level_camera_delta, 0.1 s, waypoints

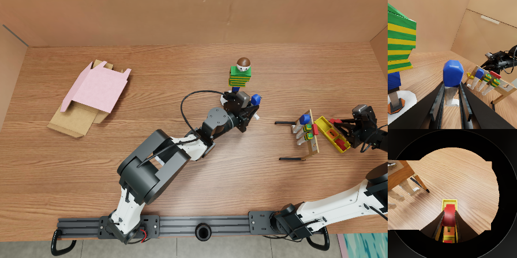R 523 708 282, -43 63 65, 83 -2 56, 18. L 202 645 323, 84 6 54, 53 -34 -78, 25. Camera 784, 0 94 35, 100 0 0

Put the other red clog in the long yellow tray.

R499513500500500503493 L500499500500500500493
